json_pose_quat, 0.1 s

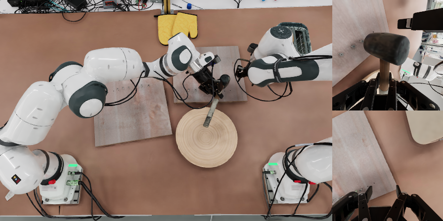R 399 -374 108, 0 0 -100, -37 -93 0, 66. L 321 -232 114, -53 -61 -59, -23 -57 79, 26. Camera -97 -4 1034, 36 3 -93, -1 -100 -3
{"right": {"position": [0.399, -0.374, 0.108], "rotation": [0.001, 0.982, -0.190, -0.001], "gripper": 0.066}, "left": {"position": [0.321, -0.232, 0.114], "rotation": [0.404, 0.864, -0.226, -0.199], "gripper": 0.026}}

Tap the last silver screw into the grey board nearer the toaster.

{"right": {"rotation": [0.002, 0.982, -0.190, -0.002], "gripper": 0.067}, "left": {"position": [0.325, -0.164, 0.128], "rotation": [0.384, 0.878, -0.217, -0.183], "gripper": 0.000}}
